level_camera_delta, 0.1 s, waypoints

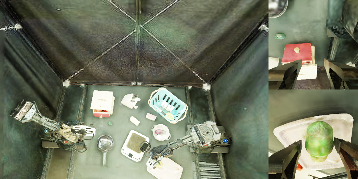R 158 1225 45, 13 97 -20, 69 5 72, 62. L -305 1094 264, -2 86 50, -99 -7 8, 46. Camera 1259, 0 90 43, 100 0 0

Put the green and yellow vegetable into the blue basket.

R502504499500502498460 L500500500499499499499
